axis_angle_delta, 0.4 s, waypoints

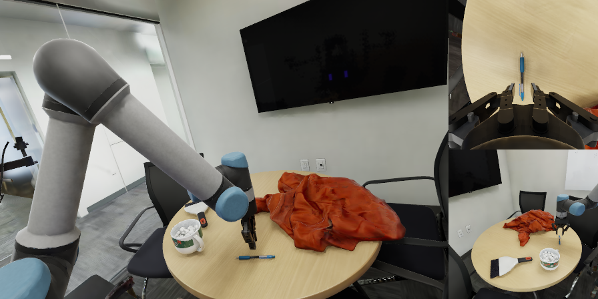R 504 -166 73, 0 0 -100, 94 34 -1, 32. Camera -19 -514 561, 79 56 -25, 52 -82 -23

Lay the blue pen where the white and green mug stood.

position: -0.6 1.0 -5.0; rotation: 0.49 0.18 0.85 0.1; gripper: 3.2
